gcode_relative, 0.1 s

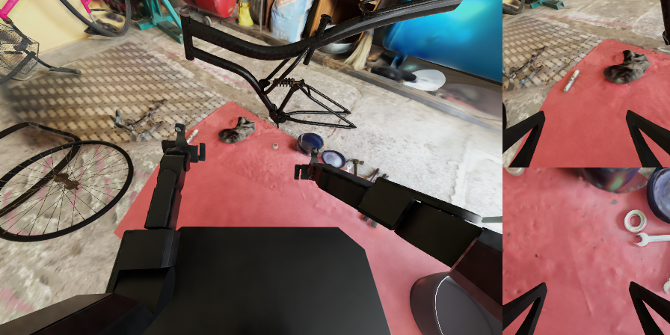R 567 -240 93, 39 -3 -92, -9 -100 0, 99. L 611 275 264, 85 10 -51, 2 -99 -16, 99. Base. Camera 219 26 770, 49 0 -87, 0 -100 0

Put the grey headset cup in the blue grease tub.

M100 (base) 4.7 -1.5 0.3
